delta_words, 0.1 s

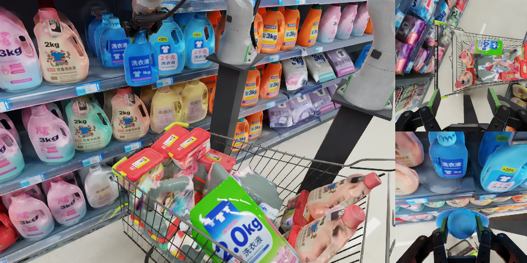R -194 322 976, -27 78 57, 87 -6 49, 53. L 520 49 504, -27 88 -40, -84 -2 54, 88. Camera 1454, 5 61 79, 100 -8 0

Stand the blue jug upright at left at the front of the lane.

R left 25 up 26 near 9 ccw 1 tipleft 3 close 39 L open 1
